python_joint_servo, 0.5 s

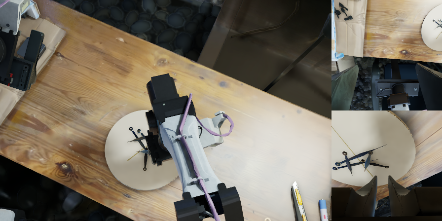R joints 34 111 82 -61 0 88, 274 3 64, 0 0 -100, -80 -60 0, 17. L joints 12 85 111 -88 5 10, 271 279 327, 48 2 -87, 2 -100 -1, 87. Camera 20 -113 1111, 33 12 -94, 35 -94 0
right.servo_j([0.600, 1.946, 1.425, -1.056, -0.003, 1.531])
right.gripper.move(0.017)
left.servo_j([0.211, 1.476, 1.936, -1.528, 0.083, 0.176])
left.gripper.move(0.087)

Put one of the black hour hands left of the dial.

right.servo_j([0.679, 2.035, 1.546, -1.097, -0.008, 1.951])
right.gripper.move(0.016)
